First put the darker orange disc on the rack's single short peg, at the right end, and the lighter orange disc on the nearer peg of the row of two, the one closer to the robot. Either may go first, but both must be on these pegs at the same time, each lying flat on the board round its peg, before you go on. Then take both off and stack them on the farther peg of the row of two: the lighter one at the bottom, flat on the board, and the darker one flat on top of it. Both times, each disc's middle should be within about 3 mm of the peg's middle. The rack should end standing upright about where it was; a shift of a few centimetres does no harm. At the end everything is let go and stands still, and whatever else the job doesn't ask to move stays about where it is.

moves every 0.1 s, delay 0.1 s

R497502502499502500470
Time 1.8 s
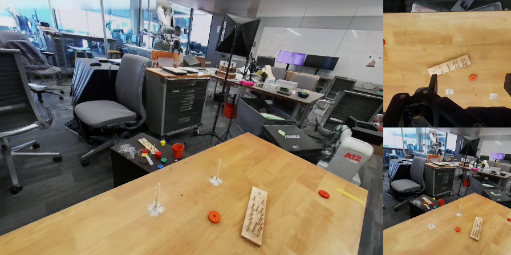C526 R589513294495599513423505436087e680415210

R495504503499503500470
R487510508498505500472
R479515514498506500482
R470522519498507500492
R464527523497507499500
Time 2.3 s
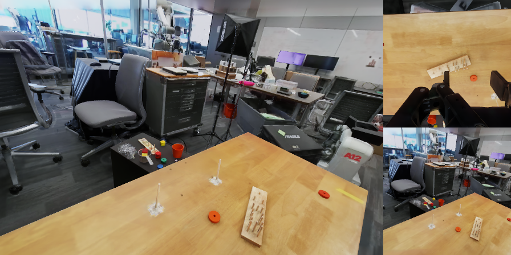C526 R587516295495599512422504438057e677413214

R465527523497506499500
R464529525497505499500
R464531526498505499500
R463533527499505498500
R470526523499504498500
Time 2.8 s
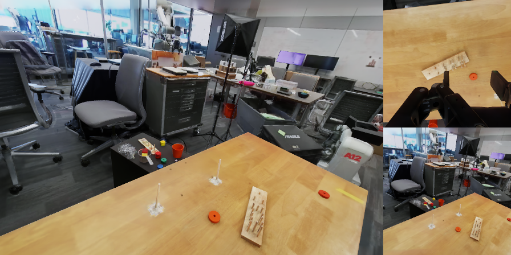C526 R577527301496599510418502442058e663409227

R470527522499504499500
R469528523499504500500
R466531525499504500500
R472526521499504499500
R471529521499504499500
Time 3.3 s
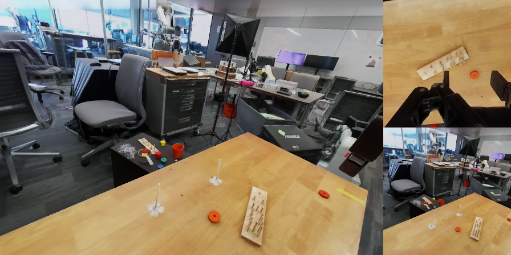C526 R568537307497600508416502445058e650409242

R469531522499504500500
R466534523499504500500
R472528520499504500500
R471530520499504500500
R470532522499504500500
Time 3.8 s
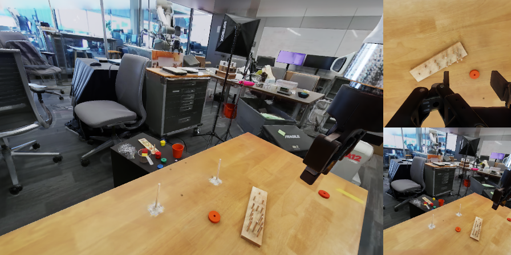C526 R560548312499600506414502448058e639413255

R468536524500505500500
R474529521500504501500
R473532521500504501500
R472534520499504500500
R469537521499504500500
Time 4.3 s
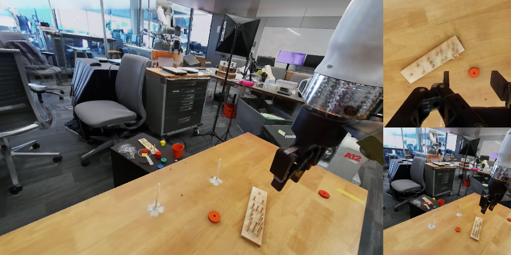C526 R552559317499600505412501452058e630420267

R473531518500504500500
R472533519500504500500
R472535520500504500500
R469539522500504500500
R474532519501503500500
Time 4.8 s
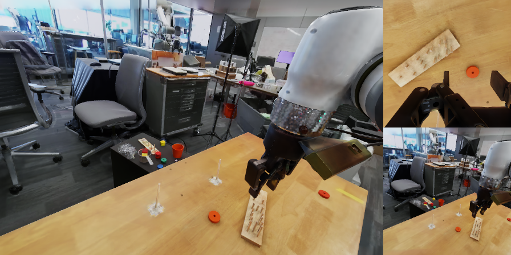C526 R545571321499600503411501455058e622429276

R474535519501503500500
R473537520501504500500
R471540521500504500500
R475533519501504500500
R476536519500504500500
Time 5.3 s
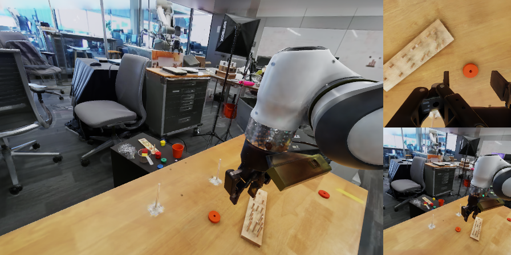C526 R537583326500600501409500458058e614440282

R476536518500505500500
R477535518500505500500
R479533516500505499500
R482530514500504499500
R484525512500504499500
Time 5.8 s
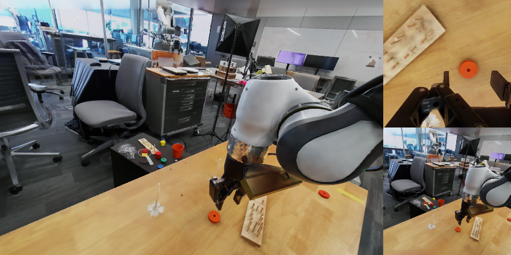C526 R532594330499600500408499461058e608450287

R487520510500504499500
R490513508500504499500
R492510507500503499500
R493509506
R494509505
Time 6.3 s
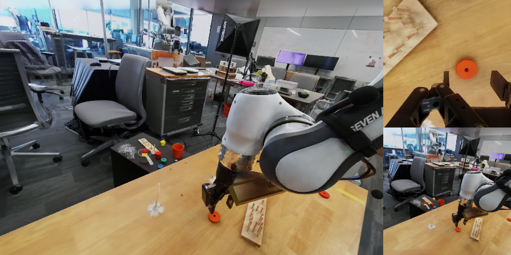C526 R528602332499600500407499464058e605458289

R495510504
R496509504
R496508504
R496507504
R496504504
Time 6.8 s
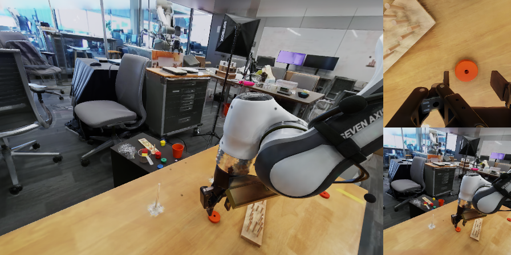C526 R528605332499600500407499464058e604461289

R497503504
R497501504
R498501503
R498500503
R498500503
R498500502
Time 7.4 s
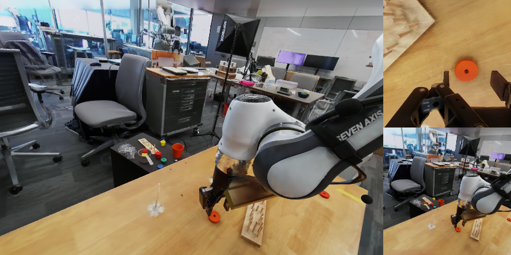C526 R527605333499600500407499464058e603462289

hold
hold
hold
hold
hold
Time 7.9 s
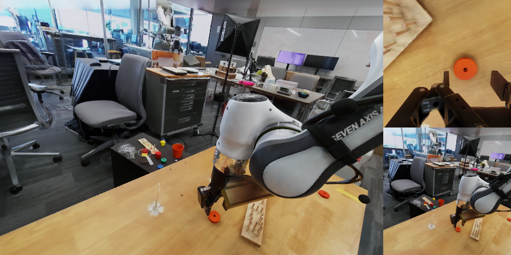C526 R527606333500600500406500465058e603463289

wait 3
R500503501
R499506502
R498510503
R498513503
R498511503
R498511502
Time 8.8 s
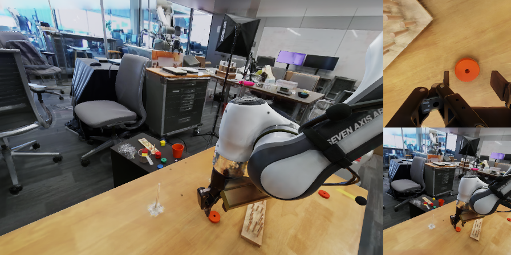C526 R527607334500600500406500466058e602464289

R497510502
R497508502
R498508502
R498508501
R498507501
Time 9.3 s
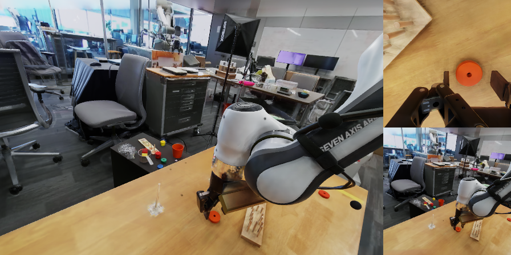C526 R527611334501600499406500466058e602467290

R498506501
R498504501
R499503501
R498501501
R498501501
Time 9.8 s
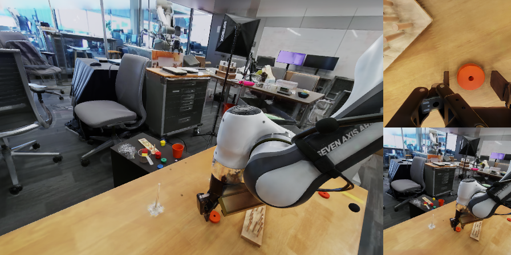C526 R527613333501600499406501466058e601469290

R498501501
R498501501
R498501501
R498501501
R498501501500499501460
R499500500500499500460
R500500500500499500460
R500499501500499500460
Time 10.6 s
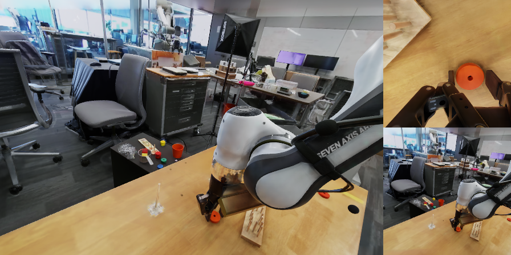C526 R527613334500600500406500466042e601469290

R500500501500500500463
R500500500500500500464
R500500500500500500464
R500500500500500500464
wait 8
R500496500
R500492500
R504482501
R507472502
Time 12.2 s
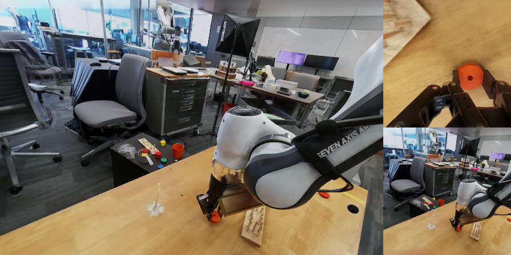C526 R527613334500600500406500466036e601468290

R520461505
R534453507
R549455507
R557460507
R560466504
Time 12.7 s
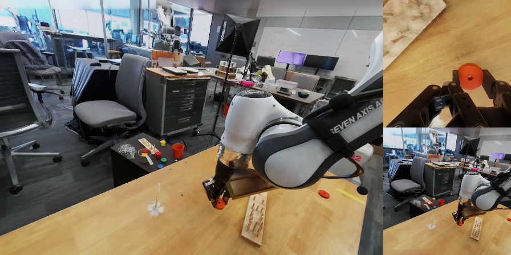C526 R531603340500600502406500466035e605461290

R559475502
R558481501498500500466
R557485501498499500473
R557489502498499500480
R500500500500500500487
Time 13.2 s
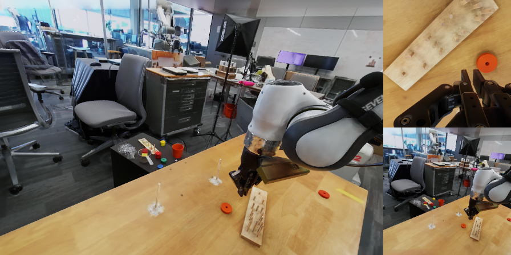C526 R548598345500600501406501466013e614451292

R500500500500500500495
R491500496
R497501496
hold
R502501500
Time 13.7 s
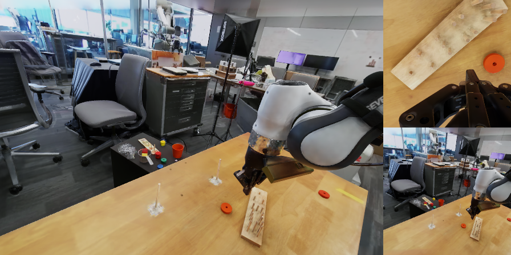C526 R551598346500600501407500464000e615450293

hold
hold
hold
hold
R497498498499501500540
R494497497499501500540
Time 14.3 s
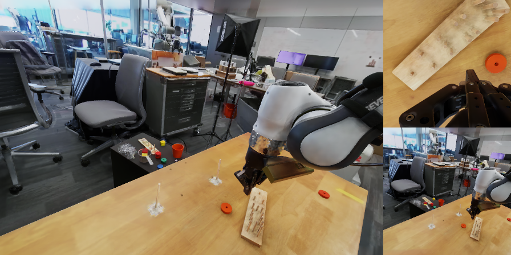C526 R552598346500600501406501465001e615451293

R485500494499501499540
R477505491499501499540
R479506492499501499538
R479510491498501499529
R482511493498501499520
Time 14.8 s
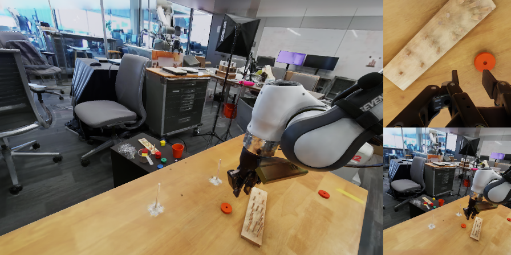C526 R546598345500600501406500466042e613452292

R484511495498501499511
R485510496
R489507497
R491506497
R493506497
